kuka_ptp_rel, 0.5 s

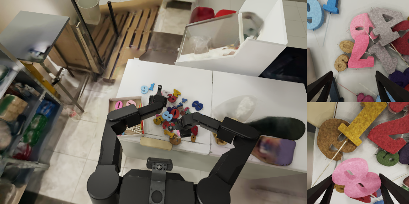R joints -72 38 96 -96 -62 41 70, 375 -151 54, -2 1 -100, 97 24 -2, 73. L joints 65 -8 -82 69 64 60 -66, 574 29 60, 38 7 -92, -2 -100 -9, 74. Camera 6 22 1140, 46 3 -89, 8 -100 1

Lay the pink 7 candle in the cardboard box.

R: GRIP(66.3)
L: PTP_REL {A1 0.16, A2 0.06, A3 -0.13, A4 -0.04, A5 0.15, A6 -0.05, A7 -0.01}
